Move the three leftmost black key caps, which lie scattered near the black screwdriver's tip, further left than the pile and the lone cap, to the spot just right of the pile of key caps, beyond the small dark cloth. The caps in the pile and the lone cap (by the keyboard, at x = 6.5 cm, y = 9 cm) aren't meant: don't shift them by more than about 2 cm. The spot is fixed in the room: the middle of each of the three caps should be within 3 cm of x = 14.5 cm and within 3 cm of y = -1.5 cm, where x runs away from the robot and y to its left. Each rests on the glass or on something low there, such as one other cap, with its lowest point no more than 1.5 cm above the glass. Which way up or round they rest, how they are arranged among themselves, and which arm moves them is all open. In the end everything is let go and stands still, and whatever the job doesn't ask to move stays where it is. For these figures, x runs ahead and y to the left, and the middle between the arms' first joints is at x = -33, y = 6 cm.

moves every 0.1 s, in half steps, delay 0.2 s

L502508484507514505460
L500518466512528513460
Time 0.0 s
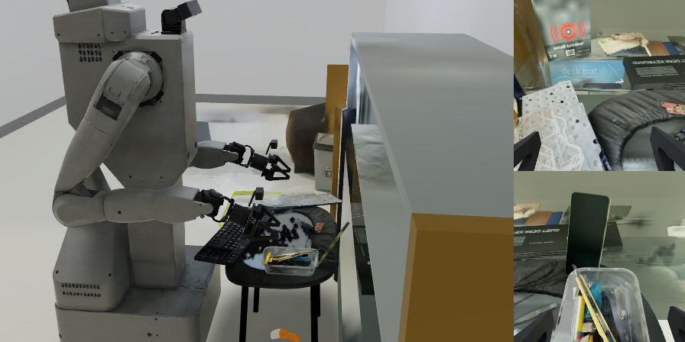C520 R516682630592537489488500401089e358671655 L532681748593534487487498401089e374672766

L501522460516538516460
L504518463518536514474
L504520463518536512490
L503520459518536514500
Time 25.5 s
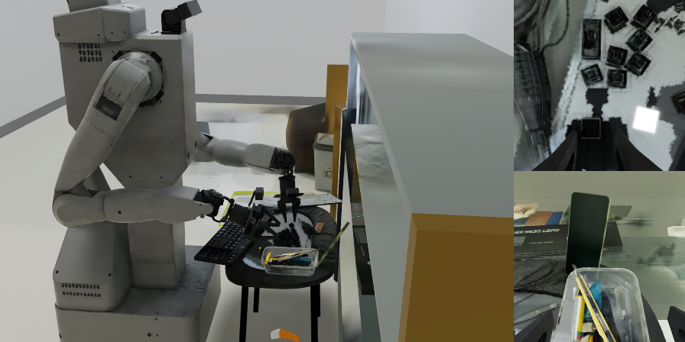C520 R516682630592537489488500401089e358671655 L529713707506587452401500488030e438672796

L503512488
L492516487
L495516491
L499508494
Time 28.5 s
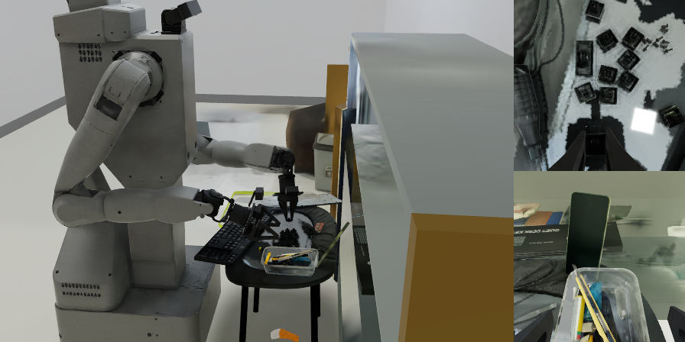C520 R516682630592537489488500401089e358671655 L528709704505587451401499489016e438673792

L504496502
hold
hold
hold
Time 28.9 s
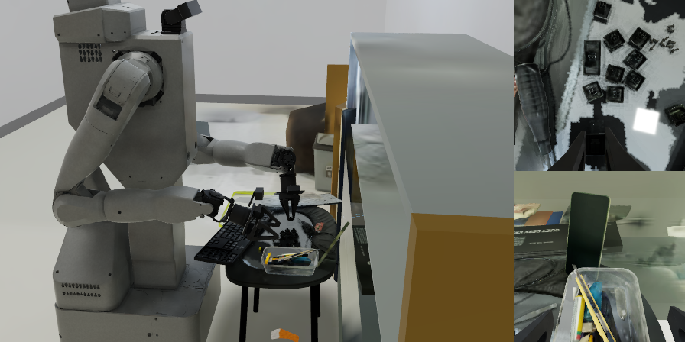C520 R516682630592537489488500401089e358671655 L530709704506587451401500488016e439673792

L495498470500506500495
L485496443500512500495
L483492421500516500495
L490490445498510500507
L492490447498510500500e507512455
L489492439498512500500e508512447
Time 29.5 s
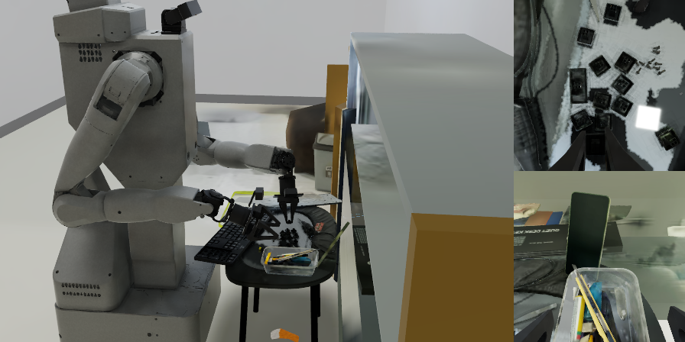C520 R516682630592537489488500401089e358671655 L527708695503587451400501496015e442673789

L483496423498514500500
L482492436496510502500
L490500449498510500500
L495510456500510500500
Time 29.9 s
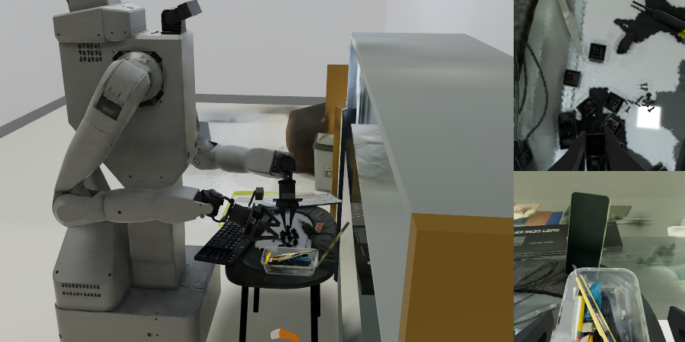C520 R516682630592537489488500401089e358671655 L525708684499587451400501503016e444675781

L491518457500510500500e503508457
L489512457498510500500e495508454
L487506457498508502500
L489504475
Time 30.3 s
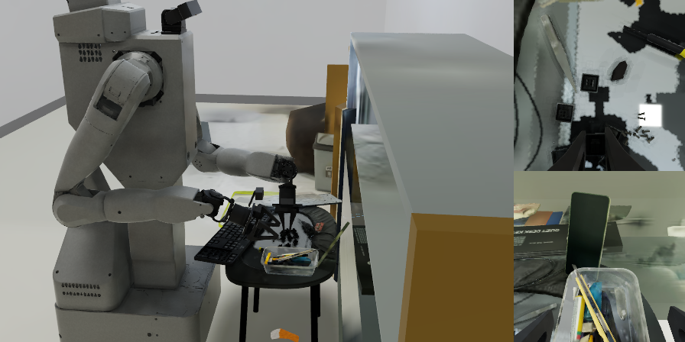C520 R516682630592537489488500401089e358671655 L524710677497588452400502509016e446676776

L495512489
L497514494
L500518496
L498518496e484506484
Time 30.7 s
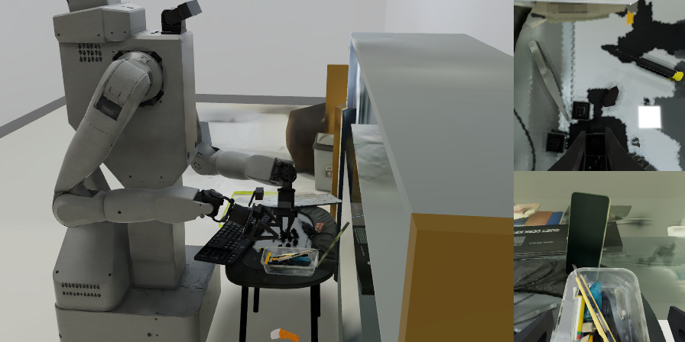C520 R516682630592537489488500401089e358671655 L522711673495587451401500512016e445677771

L498516496e484506482
L493516491
L489514489
L491508493
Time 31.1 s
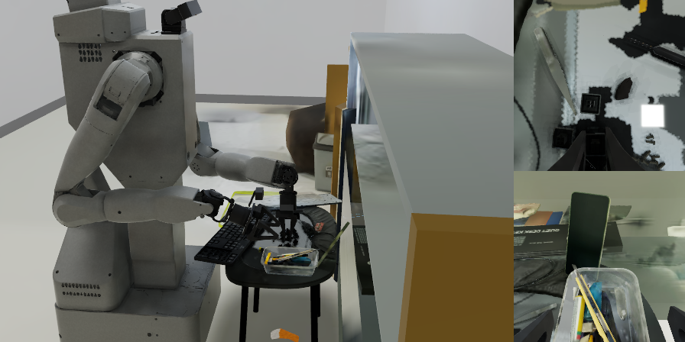C520 R516682630592537489488500401089e358671655 L524714674496587452401502511016e444677769

L493502495
L493502495
L493502495
L493502495
L495500495
L498500496
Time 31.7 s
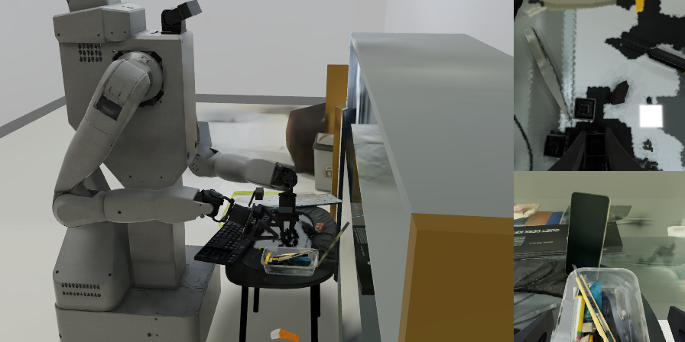C520 R516682630592537489488500401089e358671655 L523715673495587452401501511016e443677769

hold
hold
hold
hold
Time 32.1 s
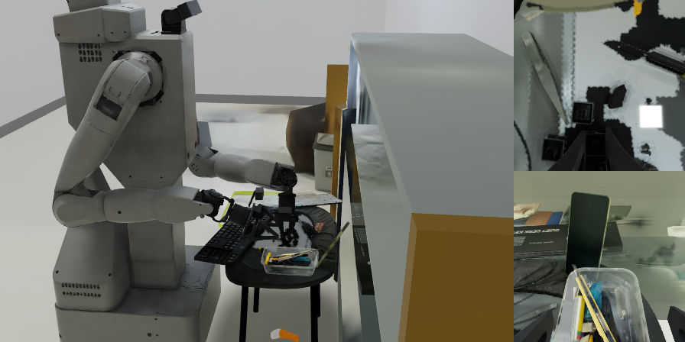C520 R516682630592537489488500401089e358671655 L523715672495587451401501511016e443677768

L500500502500500500514
L500500502500500500509
L500500502500500500505
hold
hold
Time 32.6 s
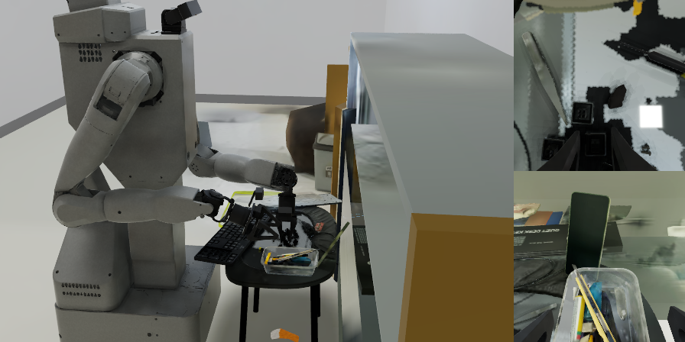C520 R516682630592537489488500401089e358671655 L523715672495587451401501512025e443677768

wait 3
L500472500
L500440498
L504414518
L515406541
L520416552
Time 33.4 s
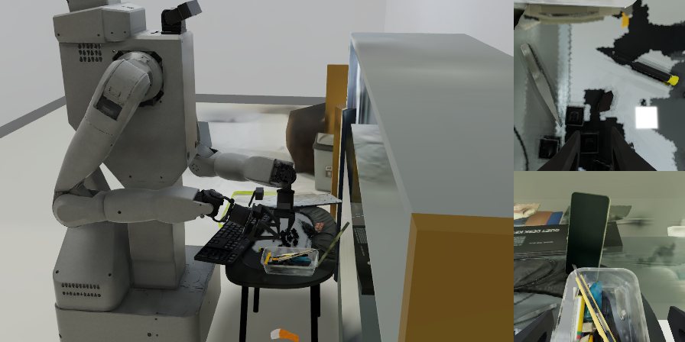C520 R516682630592537489488500401089e358671655 L520709671493587451401499512025e444677769

L518426548
L511456525
L505484509
hold
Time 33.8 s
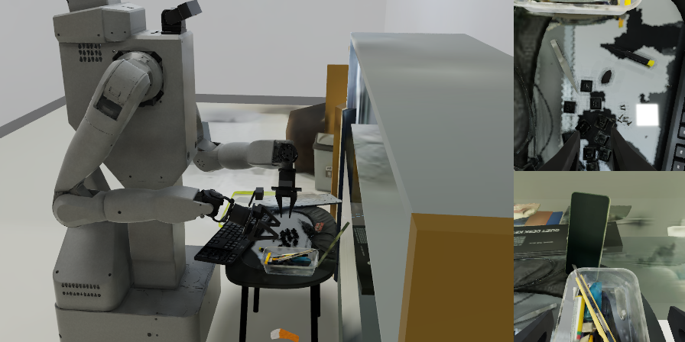C520 R516682630592537489488500401089e358671655 L523694680494587451401500512025e449675776

hold
hold
hold
hold
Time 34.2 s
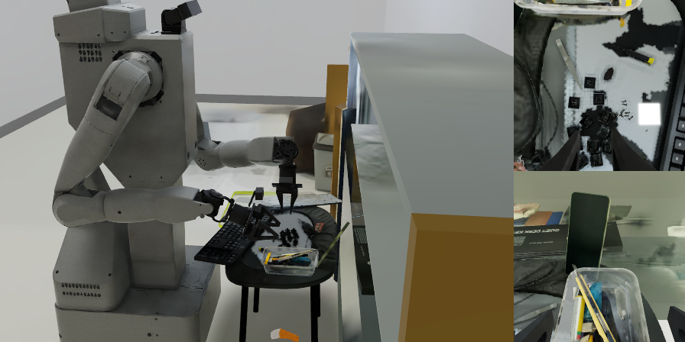C520 R516682630592537489488500401089e358671655 L524692680495587451401501512025e450674777

hold
hold
hold
hold
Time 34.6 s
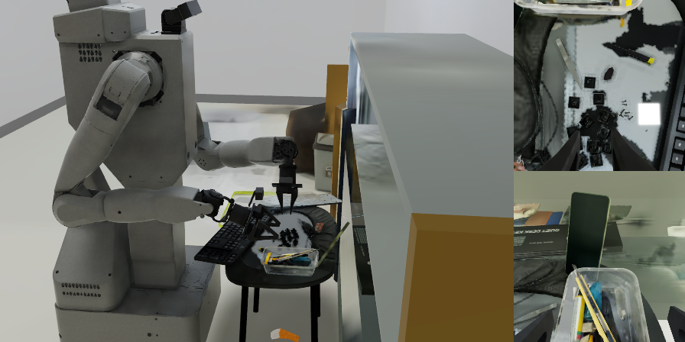C520 R516682630592537489488500401089e358671655 L524692680495587451401501512025e450674777

hold
hold
hold
hold
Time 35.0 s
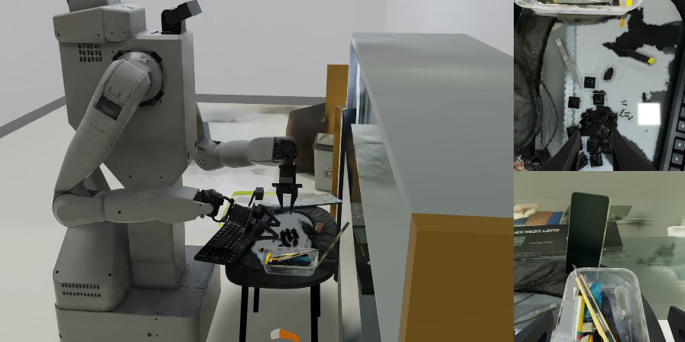C520 R516682630592537489488500401089e358671655 L524692680495587451401501512025e450674777

done
